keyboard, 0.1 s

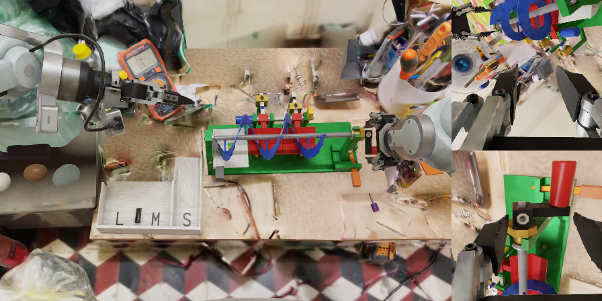R 285 714 368, -3 90 43, 4 43 -90, 58. L -81 613 402, 87 49 12, -47 72 50, 35. Camera 844, -1 90 44, 100 1 0

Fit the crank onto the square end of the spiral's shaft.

R> d1 r2 w1 z7
